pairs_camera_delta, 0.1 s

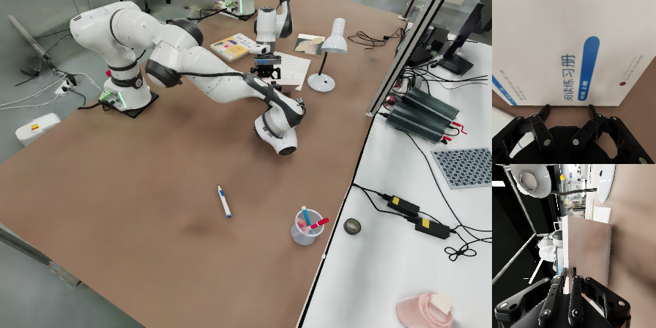R 119 -341 1172, -9 -84 54, -3 54 84, 19. L 92 -370 1342, -2 86 51, -99 4 -10, 88. Camera 862, 6 -59 -80

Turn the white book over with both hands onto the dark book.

R: position x=+1 y=+8 z=-4 rotation rx=-4.0 ry=-1.2 rz=+0.6 grip=+12 | L: position x=+1 y=+2 z=-7 rotation rx=-1.8 ry=+0.1 rz=-0.2 grip=+1
